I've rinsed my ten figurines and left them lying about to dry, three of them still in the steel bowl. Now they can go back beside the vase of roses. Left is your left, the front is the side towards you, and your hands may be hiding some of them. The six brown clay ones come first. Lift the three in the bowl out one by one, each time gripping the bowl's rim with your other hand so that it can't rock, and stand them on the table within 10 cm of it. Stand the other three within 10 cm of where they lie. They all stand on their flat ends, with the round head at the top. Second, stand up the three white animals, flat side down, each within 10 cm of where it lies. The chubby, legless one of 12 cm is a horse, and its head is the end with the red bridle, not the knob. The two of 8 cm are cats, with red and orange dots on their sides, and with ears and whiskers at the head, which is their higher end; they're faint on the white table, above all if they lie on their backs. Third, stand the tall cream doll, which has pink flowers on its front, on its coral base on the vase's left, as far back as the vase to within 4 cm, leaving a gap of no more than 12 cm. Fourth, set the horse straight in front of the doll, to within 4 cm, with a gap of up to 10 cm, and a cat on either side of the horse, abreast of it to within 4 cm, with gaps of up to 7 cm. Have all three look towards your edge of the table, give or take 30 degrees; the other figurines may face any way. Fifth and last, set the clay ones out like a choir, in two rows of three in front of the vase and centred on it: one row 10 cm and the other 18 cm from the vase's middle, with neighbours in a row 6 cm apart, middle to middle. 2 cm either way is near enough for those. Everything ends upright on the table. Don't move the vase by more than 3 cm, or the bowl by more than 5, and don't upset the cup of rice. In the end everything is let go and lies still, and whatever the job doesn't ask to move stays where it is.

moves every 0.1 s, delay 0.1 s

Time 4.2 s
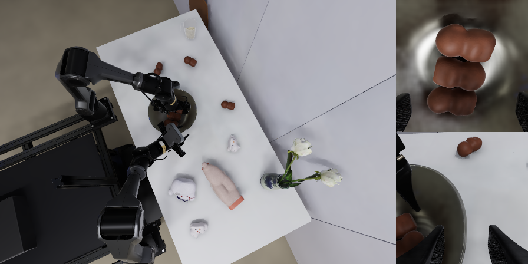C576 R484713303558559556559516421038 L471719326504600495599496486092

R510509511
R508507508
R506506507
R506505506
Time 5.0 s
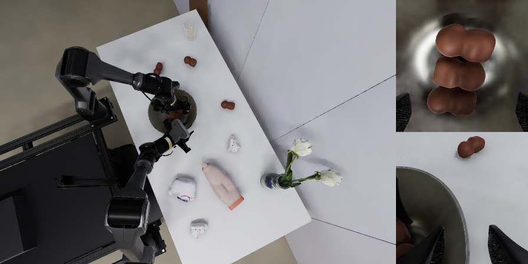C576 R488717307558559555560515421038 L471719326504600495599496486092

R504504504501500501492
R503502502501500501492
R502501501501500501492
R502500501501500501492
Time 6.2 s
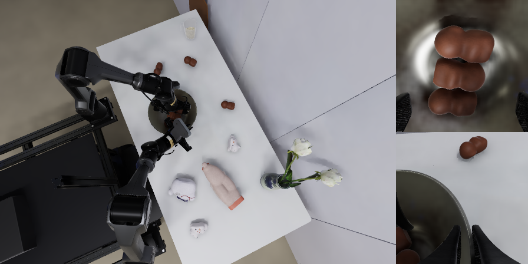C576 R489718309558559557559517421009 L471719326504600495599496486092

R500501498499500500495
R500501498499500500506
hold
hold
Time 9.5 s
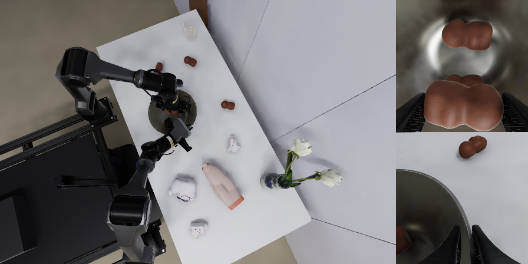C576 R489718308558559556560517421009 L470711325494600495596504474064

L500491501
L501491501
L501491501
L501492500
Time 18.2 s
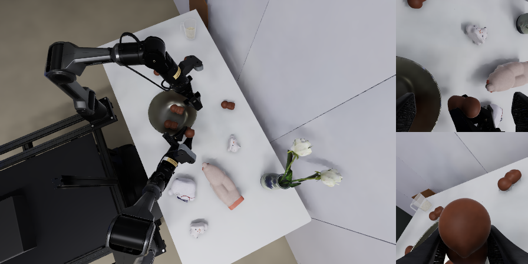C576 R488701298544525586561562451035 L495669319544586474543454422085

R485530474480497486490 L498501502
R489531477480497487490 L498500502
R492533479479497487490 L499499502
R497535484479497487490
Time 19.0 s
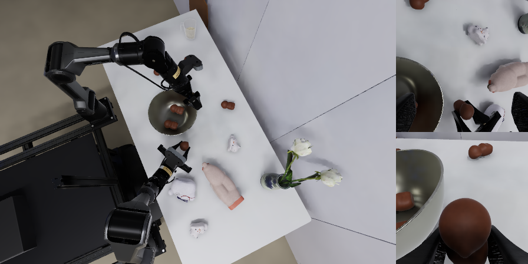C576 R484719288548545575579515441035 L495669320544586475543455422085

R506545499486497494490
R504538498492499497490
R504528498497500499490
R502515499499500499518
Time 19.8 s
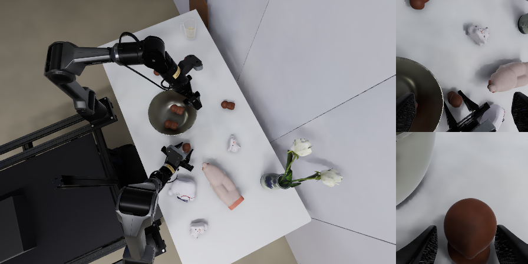C576 R485733289549550571582499443051 L495669320544586475543455422085

R500507496
R500506497
R497496493
R494487490
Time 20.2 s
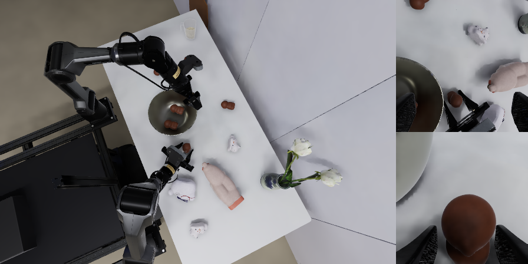C576 R485734288549551571582500443051 L495669320544586475543455422085

R494485490
R493484491
R492486491
R492487491
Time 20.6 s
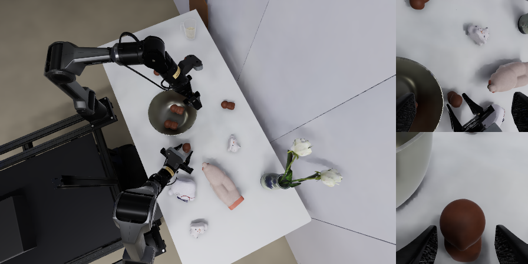C576 R485730286549551571582501442051 L495669320544586475543455422085

R493489492
R493490493
R493491494
R493492494
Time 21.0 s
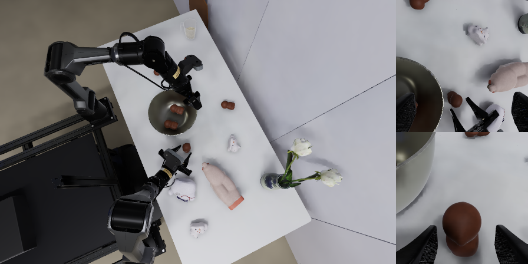C576 R483726284549551571582501442051 L495669320544586475543455422085

R494492494
R494493494
R495496496
R495498497
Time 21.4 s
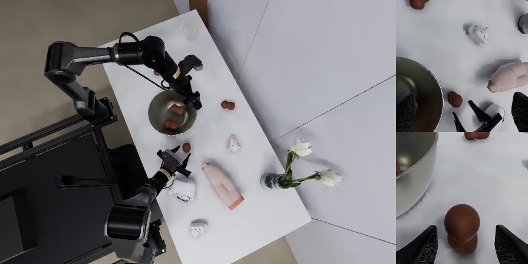C576 R483724283549551571581501442051 L495669320544586475543455422085

R496499497
R496499498
R496499498
R496499498
R497500498
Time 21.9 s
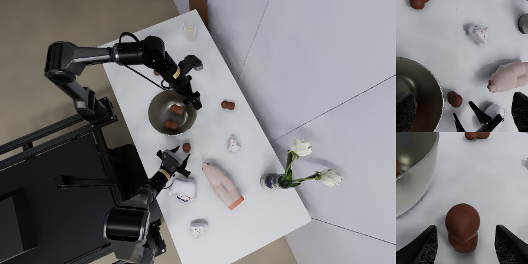C576 R482723283549551570582501442051 L495669320544586475543455422085

R498500499
hold
hold
hold
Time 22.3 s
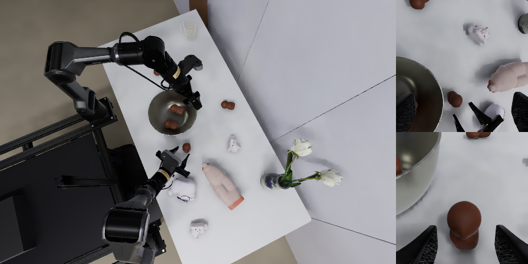C576 R482723282549552570582501443051 L495669320544586475543455422085

hold
R504488505501503500500 L496513502500496505492
R507476511503506500500 L492526505500491510492
R508469516505508502487 L487537507500486514500
R509468518506509503487 L486543508500484516500
R507474518504509505492 L485545508500483517500
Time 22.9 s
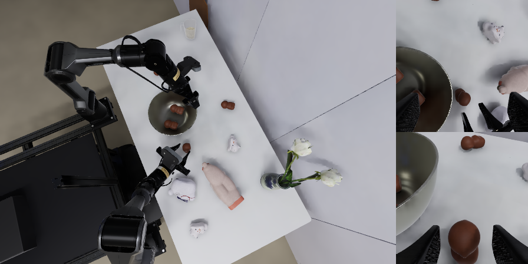C576 R483717285553550569578503438042 L491675322538590479554460426078

R505478517503508506500 L486545506501483516500
R503485518502507508500 L486546505502483516500
R502490520501506509500 L486546505503483515500
R501495520500504508500 L487546506504482514500
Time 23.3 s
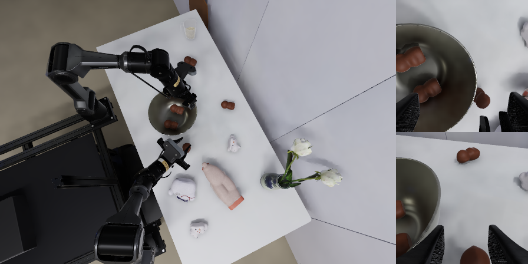C576 R485711290556551565572509431038 L486687325526596486571471436078

R501498519500503507500 L488546506505482512500
R501502517499502505500 L489547507507481511500
R501506515498501504500 L489547507508481510500
R502507510498501502500 L493533504506487507500
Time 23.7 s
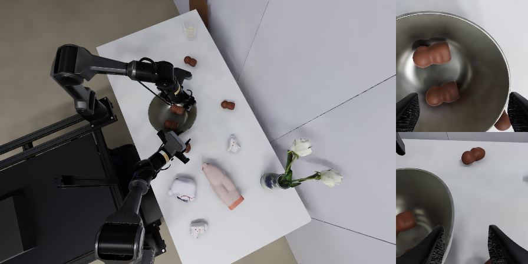C576 R485708296554555564568516429038 L480701329512599497587488452078

R502506508498501502500 L493530504506489505500
R502506507 L492528503506489504500
R502505508498500502500 L492529503506489504500
R502505506 L494522501504492503500
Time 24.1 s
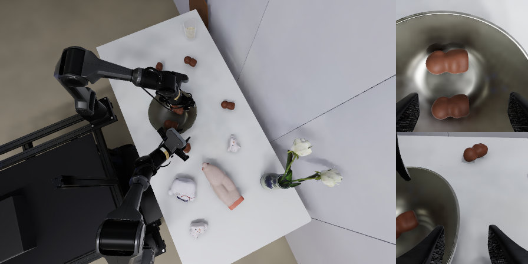C576 R485709298553557563567516428038 L477708331507600504592495462078

R502505505 L495519501504494503500
R502504505 L495518501504495502500
R503504505 L495519500504495502500
R503504505 L495518500504495502500
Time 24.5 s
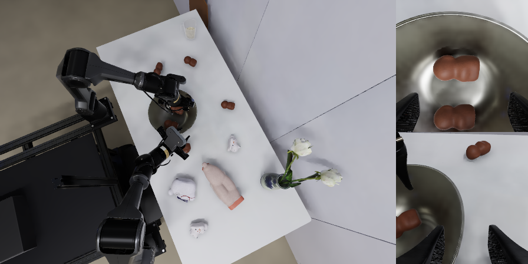C576 R484710300552558563568516428038 L475714333503599510596500471078

R503504504499501501500 L496516499503496502500
R502504504 L496515499503496502500
R502504504 L496515499503496502500
R503504504 L496515499503497502500
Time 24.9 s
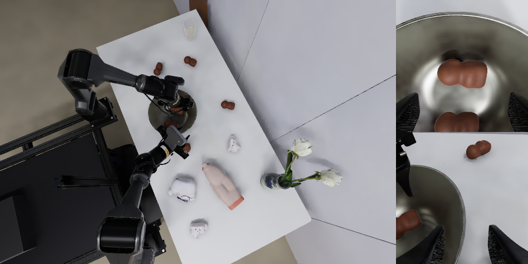C576 R484710300552559562567517428038 L473717333501599514597502476078

R503504504 L497513499502498502500
R503504503 L498510498
R503504503 L499508497
R503504503 L499508497
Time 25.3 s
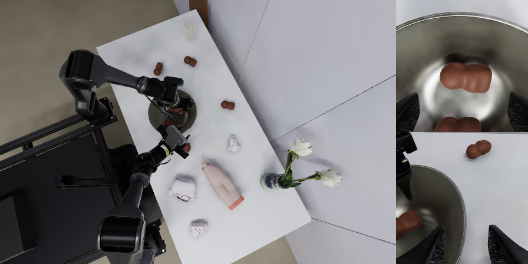C576 R484710301552559562567517428038 L473718334500599516598503478078

R502503502 L499508497
R502501501 L499508497
L499506497
L499503498
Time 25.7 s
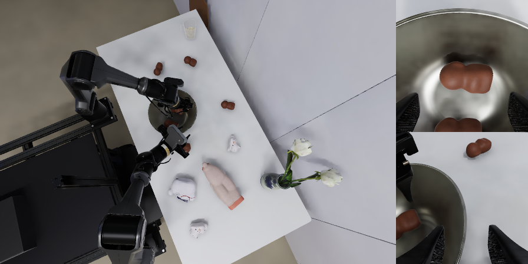C576 R484711301552559562567516428038 L473720333499599516597504478078

hold
hold
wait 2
R505505506
R509509510
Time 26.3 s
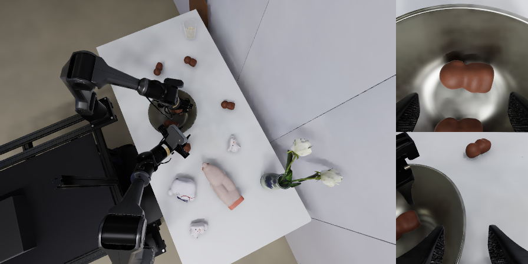C576 R485711301552559561567516428038 L472720333499599516597504478078

R510512512
R507509509
R506507508
R505505507
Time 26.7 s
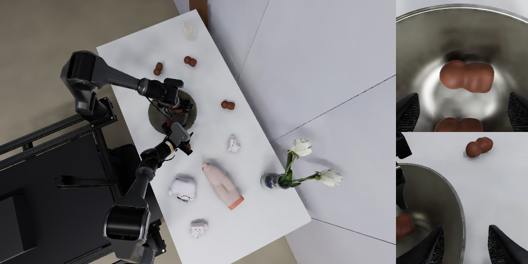C576 R488715304552560561568515428038 L472720333499599516597504478078

R505505507
R505505506
R504504505
R504503505501500501495
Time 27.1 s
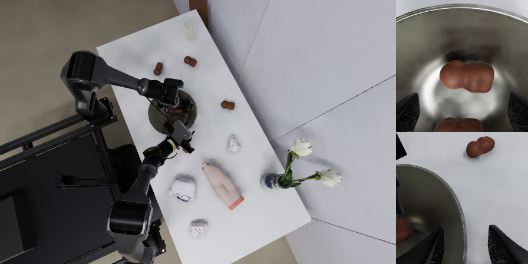C576 R489717307552560561568515428038 L472720333499599516597504478078

R504504505501500501495
R503503504501500501492
R502501502501500501492
R500500501501500501492
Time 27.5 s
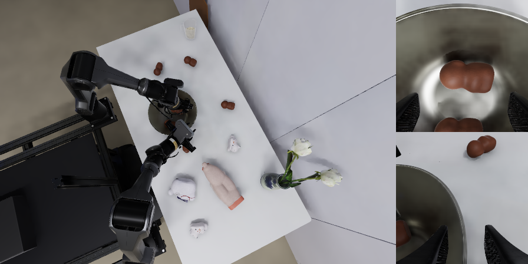C576 R491718308551560562568516428032 L472720333499599516597504478078

R500499500501501500492
R500499500501501500492
R500499500501501500492
R501499500500501500492
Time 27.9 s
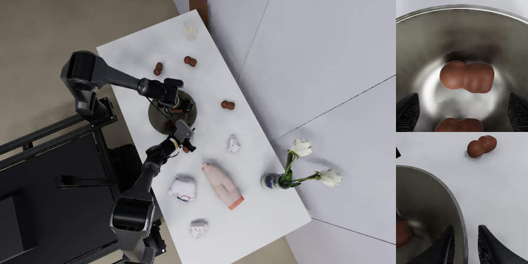C576 R491718308551560562568517428019 L472720333499599516597504478078

R500500499500500500492
R500500499500500500494
R500500499500501500495
R500501499499500500495
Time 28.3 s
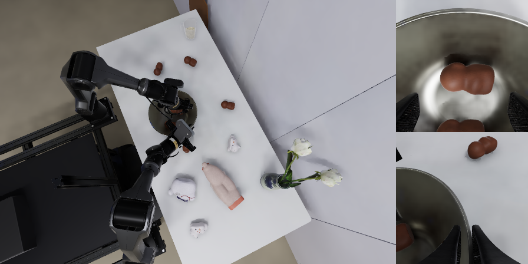C576 R491718308551559562567517428009 L472720333499599516597504478078

R501500499500500500495
R501501499500500500495
R500501499500500500495
R499501499500500500506
hold
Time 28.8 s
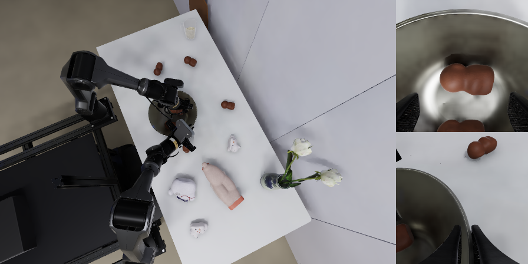C576 R491718308551559562567517428008 L472720333499599516597504478078

hold
hold
L502512500502505499500
L503524500504510499500
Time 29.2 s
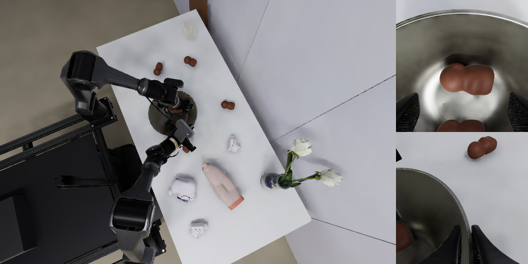C576 R491718308551559562567517428008 L472720333499599516597504478078

L503530501504509499500
L503530502503506499500
L503524503501503499500
L503520503
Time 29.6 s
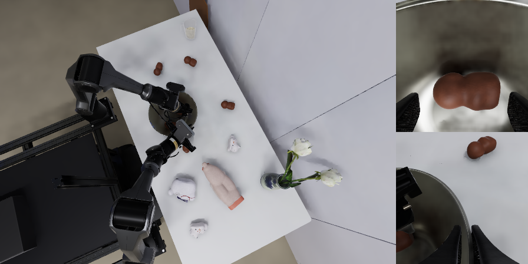C576 R491718308551559562567518428008 L473729333501598520595505470078

L502514503
L501510504
L501506504
L501503503
